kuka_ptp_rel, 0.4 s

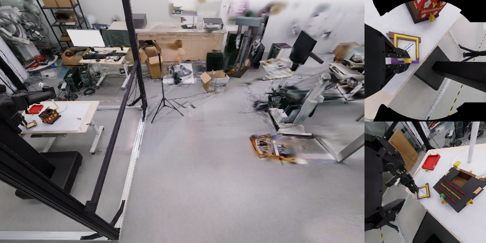R joints -73 -29 89 -138 141 -67 -10, 275 107 255, 14 56 -82, -87 -32 -37, 108. L joints -60 57 -107 -81 -4 -32 -50, 232 239 43, -40 -36 -84, -67 74 0, 17. Camera -1253 -1711 1713, 67 -1 -74, -2 -100 0

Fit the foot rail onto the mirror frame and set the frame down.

R: PTP_REL {A1 0.01, A2 -0.01, A3 -0.05, A4 -0.12, A5 -0.12, A6 -0.11, A7 0.11}
R: GRIP(108.0)
L: PTP_REL {A1 0.13, A2 -0.20, A3 0.04, A4 0.27, A5 -0.05, A6 -0.04, A7 0.04}
L: GRIP(0.0)
